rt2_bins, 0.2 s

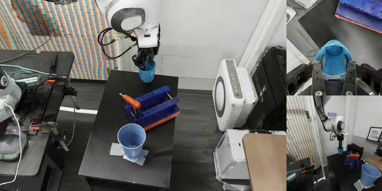R 555 187 102, 2 -1 -100, -60 -80 0, 45. Camera 602 -501 821, -5 59 -80, 100 9 0

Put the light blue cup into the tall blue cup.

0 128 128 135 128 128 128 96
